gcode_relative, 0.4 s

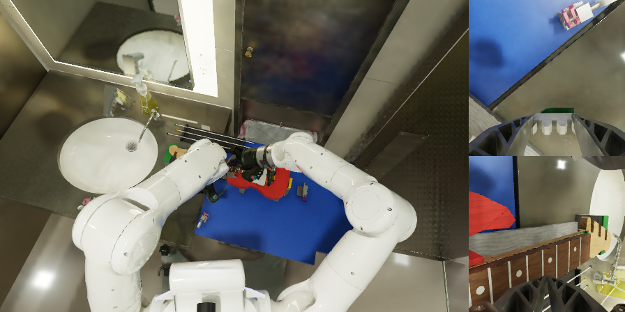R 489 -44 118, 20 71 -67, 18 64 74, 0. L 402 67 108, 11 18 -98, -58 81 9, 34. Camera 40 -39 1083, 44 -2 -90, -2 -100 1

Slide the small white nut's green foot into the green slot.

T2 G91 G1 X31.7 Y4.2 Z3.1 A-2.2 B-1.0 C16.5 S0.0
